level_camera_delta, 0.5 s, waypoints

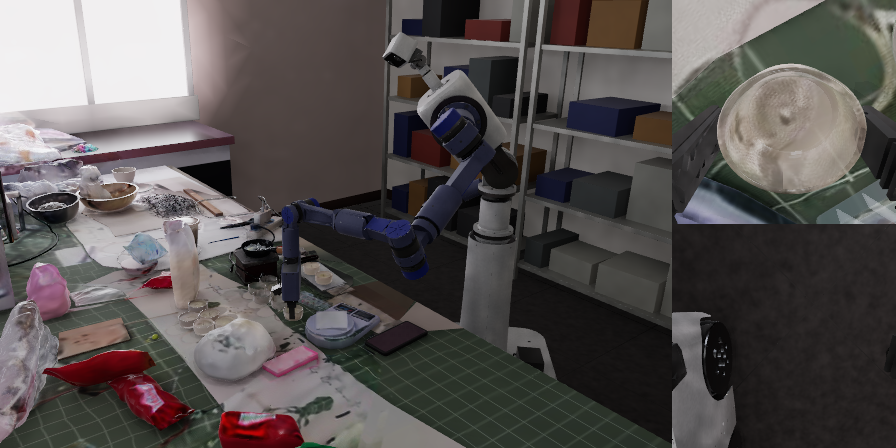R 315 1106 2439, -23 97 6, 18 -2 98, 82. L -122 814 1526, 0 100 0, -2 0 100, 56. Base. Head 26 61. Camera 839, 0 34 94, 100 0 0

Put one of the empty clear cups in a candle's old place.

R500500500500500500499 L487454499500496500488 E500499
